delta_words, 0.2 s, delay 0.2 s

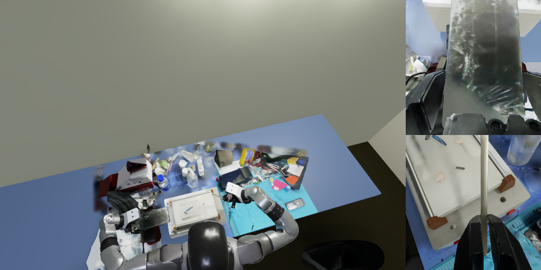R 80 1001 329, -70 70 12, 24 8 97, 7. L -292 1045 241, 66 73 17, 27 -2 -96, 72. Camera 1150, -2 82 56, 100 2 0

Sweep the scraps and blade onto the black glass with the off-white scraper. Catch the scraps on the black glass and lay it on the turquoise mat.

R left 27 up 5 away 4 tipaway 2 ccw 6 tipleft 3 close 7 L right 10 up 1 away 8 tipaway 2 cw 1 close 13
